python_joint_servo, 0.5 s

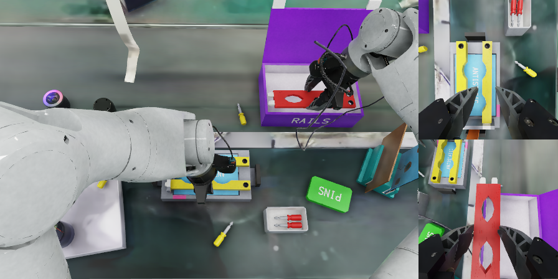R joints 1 -41 2 -64 21 11 86, 510 -262 148, 0 35 -94, 100 2 1, 48. L joints 124 93 -120 -117 -111 15 -21, 305 -2 94, 1 -18 -98, -100 0 -1, 33. Camera 96 -2 859, 38 0 -92, 1 -100 1
right.servo_j([0.016, -0.710, 0.028, -1.115, 0.374, 0.196, 1.498])
right.gripper.move(0.048)
left.servo_j([2.157, 1.627, -2.093, -2.046, -1.946, 0.267, -0.367])
left.gripper.move(0.033)

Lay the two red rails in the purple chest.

right.servo_j([-0.098, -0.967, -0.002, -0.582, 0.380, -0.094, 1.465])
right.gripper.move(0.035)
left.gripper.move(0.032)
